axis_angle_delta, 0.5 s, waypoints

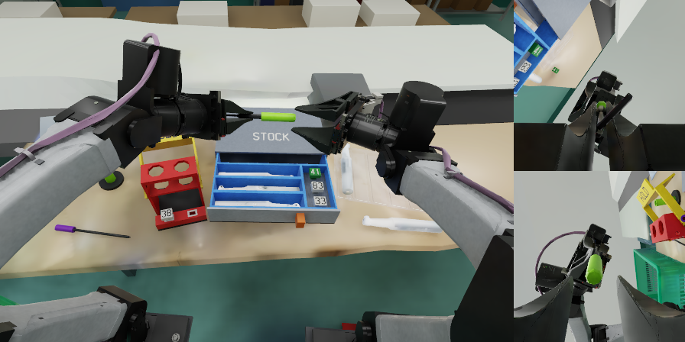R 338 -70 299, 49 87 -7, -18 2 -98, 42. L 332 40 302, 71 -52 -48, 57 2 82, 9. Camera -69 -6 628, 64 3 -77, 7 -100 2

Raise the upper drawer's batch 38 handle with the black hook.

right position: 0.8 2.5 0.8; rotation: 0.19 -0.79 -0.58 0.8; gripper: 4.3
left position: 0.0 0.1 -0.1; rotation: 0.42 -0.06 0.90 0.5; gripper: 0.0
